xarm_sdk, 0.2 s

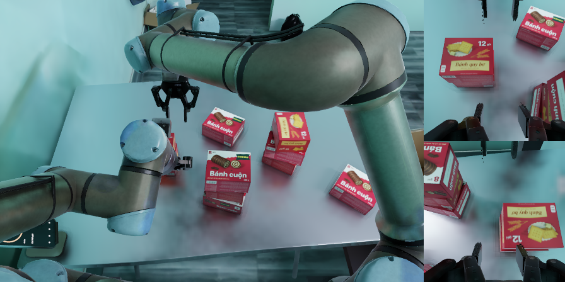R 518 108 184, -42 1 -91, 4 100 -1, 48. L 339 117 186, 42 -2 -91, -4 -100 0, 48. Camera -111 8 884, 61 -1 -79, 0 -100 0
right.set_servo_cartesian([518.2, 108.1, 184.5, -179.7, -25.1, 177.5])
right.set_gripper_position(469)
left.set_servo_cartesian([338.8, 117.4, 185.9, 179.7, -25.0, -2.5])
left.set_gripper_position(465)

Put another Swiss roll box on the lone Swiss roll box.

right.set_servo_cartesian([510.4, 95.2, 192.4, -179.8, -24.9, 177.5])
right.set_gripper_position(472)
left.set_servo_cartesian([335.0, 104.2, 192.0, 179.8, -25.2, -2.6])
